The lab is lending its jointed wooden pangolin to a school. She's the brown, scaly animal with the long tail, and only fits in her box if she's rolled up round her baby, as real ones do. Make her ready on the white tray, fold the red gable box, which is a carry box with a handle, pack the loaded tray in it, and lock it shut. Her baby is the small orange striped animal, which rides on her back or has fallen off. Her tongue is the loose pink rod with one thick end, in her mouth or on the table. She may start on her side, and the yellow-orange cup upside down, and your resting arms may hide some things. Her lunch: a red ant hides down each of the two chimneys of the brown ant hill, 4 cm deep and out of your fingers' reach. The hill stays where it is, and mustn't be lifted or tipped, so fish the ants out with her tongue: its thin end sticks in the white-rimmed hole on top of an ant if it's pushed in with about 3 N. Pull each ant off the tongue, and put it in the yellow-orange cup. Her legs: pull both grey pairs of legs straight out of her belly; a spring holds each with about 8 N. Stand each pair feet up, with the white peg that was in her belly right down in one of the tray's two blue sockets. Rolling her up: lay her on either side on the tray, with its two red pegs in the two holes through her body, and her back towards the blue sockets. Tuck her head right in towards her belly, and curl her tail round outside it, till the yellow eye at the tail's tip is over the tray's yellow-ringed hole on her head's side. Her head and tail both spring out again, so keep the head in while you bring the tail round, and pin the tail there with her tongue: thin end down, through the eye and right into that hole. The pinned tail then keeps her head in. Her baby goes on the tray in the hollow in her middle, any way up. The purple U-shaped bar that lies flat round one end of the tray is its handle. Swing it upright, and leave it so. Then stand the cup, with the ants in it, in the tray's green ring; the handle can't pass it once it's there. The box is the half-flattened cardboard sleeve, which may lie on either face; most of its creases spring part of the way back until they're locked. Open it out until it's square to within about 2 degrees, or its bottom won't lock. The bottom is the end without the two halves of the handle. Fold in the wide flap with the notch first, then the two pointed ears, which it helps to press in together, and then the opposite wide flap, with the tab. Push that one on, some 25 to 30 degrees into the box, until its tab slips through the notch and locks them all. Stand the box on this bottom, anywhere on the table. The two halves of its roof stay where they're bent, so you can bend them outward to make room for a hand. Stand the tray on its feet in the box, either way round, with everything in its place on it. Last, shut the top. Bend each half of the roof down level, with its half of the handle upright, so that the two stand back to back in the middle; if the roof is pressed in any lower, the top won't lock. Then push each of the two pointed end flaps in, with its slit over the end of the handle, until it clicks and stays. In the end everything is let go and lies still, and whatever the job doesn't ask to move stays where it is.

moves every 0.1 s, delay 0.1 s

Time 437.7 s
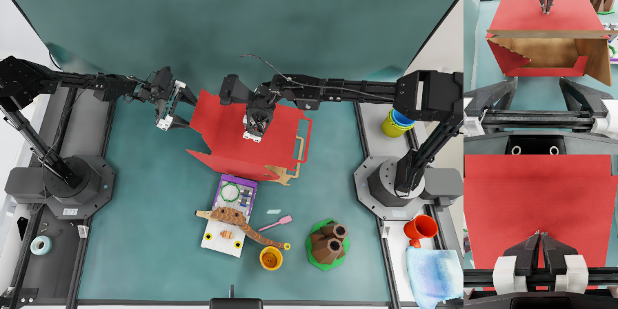C565 R513697365472596507523499597000 L475704377588543480477502403064

R504510501 L490501495
R505511501 L493501495
R504511501 L496501494
R504510501 L497501494
R504510501 L497501494
